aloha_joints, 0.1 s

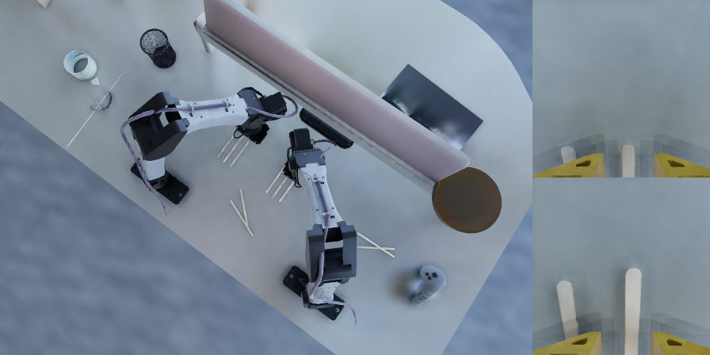R joints 42 119 83 -55 0 43, 277 -54 17, -2 -1 -100, 0 -100 1, 21. L joints -28 113 74 -52 0 -28, 305 147 18, -2 1 -100, 0 -100 -1, 21. Camera 124 -43 964, 9 7 -99, 58 -81 -1
[-0.489, 1.974, 1.289, -0.913, 0.008, -0.486, 0.22, 0.740, 2.082, 1.448, -0.962, 0.002, 0.743, 0.22]

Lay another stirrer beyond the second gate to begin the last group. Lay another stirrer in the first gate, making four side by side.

[-0.450, 1.876, 1.288, -0.974, 0.009, -0.366, 0.23, 0.805, 2.000, 1.466, -1.022, 0.007, 0.714, 0.23]
